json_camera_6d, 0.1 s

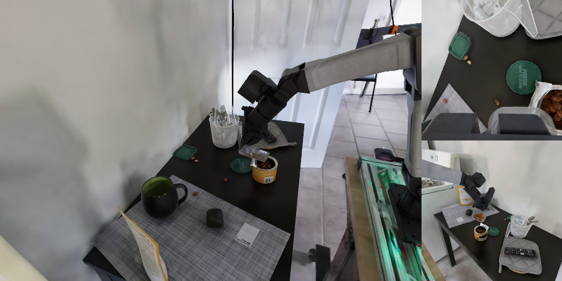R 98 20 696, -34 46 82, 93 27 23, 1. Camera 555, -5 -84 -55
{"arm": {"position": [0.098, 0.020, 0.696], "rotation": [0.116, -0.846, 0.521, 0.933, 0.273, 0.235], "gripper": 0.001}}

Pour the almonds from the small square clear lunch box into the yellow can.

{"arm": {"position": [0.111, 0.017, 0.690], "rotation": [0.206, -0.818, 0.536, 0.923, 0.345, 0.171], "gripper": 0.000}}
